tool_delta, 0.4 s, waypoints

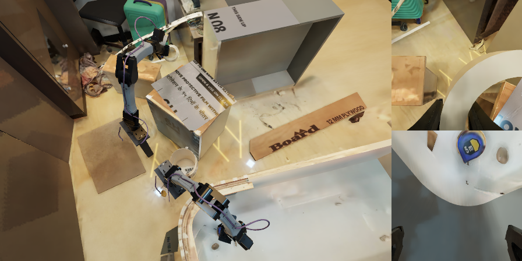R 165 1244 4, -8 99 9, -29 6 -95, 88. L -210 978 1072, 15 76 64, 97 0 -23, 21. Camera 1559, 0 90 44, 100 0 0

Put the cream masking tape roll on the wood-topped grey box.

R553535659493511490501 L448348580511466482479
